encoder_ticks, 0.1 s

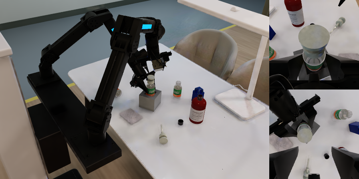R joints 29 133 115 -62 7 144, 440 -27 229, 17 0 -98, 89 -44 15, 63. L joints -16 144 84 -1 48 -125, 433 -8 105, 8 -79 -61, -99 -11 0, 45. Camera -269 -857 871, 47 67 -57, 82 -58 0
2379,3559,3354,1344,2127,3690,63,1864,3686,2999,2038,2590,631,45

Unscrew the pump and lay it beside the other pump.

2386,3627,3454,1258,2103,3764,62,1864,3686,2999,2039,2590,632,30
